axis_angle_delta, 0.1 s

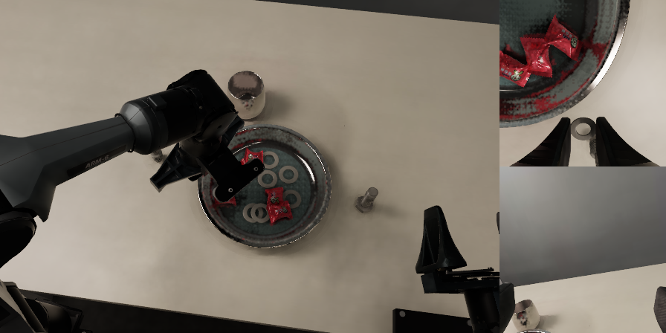R 180 -257 249, 98 20 4, 21 -93 -31, 100. L 273 104 92, 8 16 -98, -77 64 4, 18. Camera -13 -19 741, 42 6 -91, 13 -99 0

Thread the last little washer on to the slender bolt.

right position: 0.0 0.0 0.0
left position: 2.0 4.0 0.4; rotation: 0.26 -0.50 0.83 5.9; gripper: 1.2
